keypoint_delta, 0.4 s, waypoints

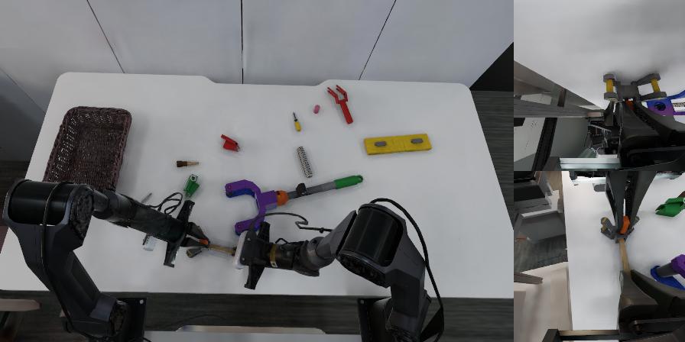R -27 882 161, -70 69 17, 24 0 97, 9. L -120 857 184, 69 70 -16, 23 0 97, 10. Camera 903, 2 91 41, 100 -3 0

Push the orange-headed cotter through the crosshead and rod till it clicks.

R500500500501498509496498491 L501479501498503504494503493
